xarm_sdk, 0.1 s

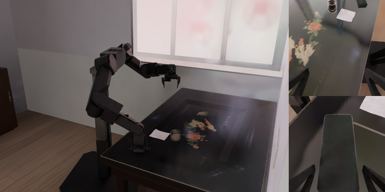R 371 -415 24, -12 69 -71, 98 17 0, 86. L 507 183 223, 6 -70 -71, -100 -8 -1, 99. Base. Camera 634 -1734 840, -16 93 -34, 98 17 0
right.set_servo_cartesian([371.4, -415.1, 24.0, 180.0, -44.7, 100.0])
right.set_gripper_position(734)
left.set_servo_cartesian([506.6, 183.5, 222.7, -179.5, -44.9, -85.7])
left.set_gripper_position(843)
base.move(0.0, 0.0, 0.0)

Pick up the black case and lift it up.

right.set_servo_cartesian([370.9, -415.1, 23.7, 180.0, -44.7, 100.0])
right.set_gripper_position(465)
left.set_servo_cartesian([506.6, 183.5, 222.7, -179.5, -45.0, -85.7])
base.move(-0.1, 0.1, 0.0)
